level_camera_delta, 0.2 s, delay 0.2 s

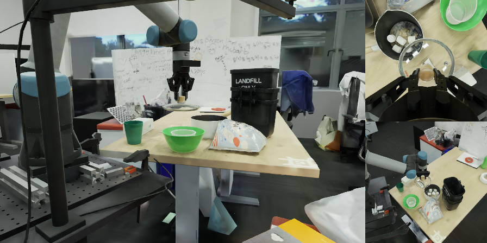R -8 106 1090, -1 100 0, -82 -1 -58, 33. Camera 278, 0 20 98, 100 0 0

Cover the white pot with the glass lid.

R607499482500500500467
